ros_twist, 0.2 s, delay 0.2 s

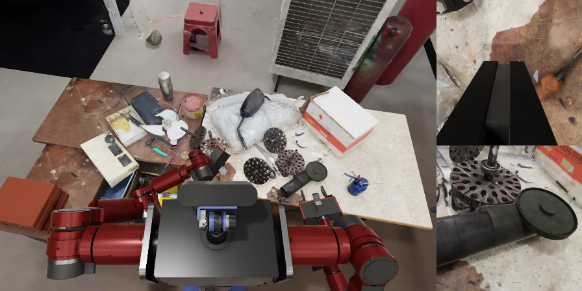R 286 -432 159, 92 0 -38, 12 -95 29, 78. L 416 -33 127, 23 -41 -88, -66 60 -45, 0. Camera -141 4 1255, 52 -1 -85, 0 -100 1

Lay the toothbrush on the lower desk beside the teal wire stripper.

right_twist: {linear: {x: 0.000, y: 0.000, z: 0.000}, angular: {x: 0.00, y: 0.00, z: 0.00}}
right_gripper: {position: 0.078}
left_twist: {linear: {x: 0.046, y: 0.011, z: -0.120}, angular: {x: 0.20, y: -0.16, z: -0.68}}
left_gripper: {position: 0.000}
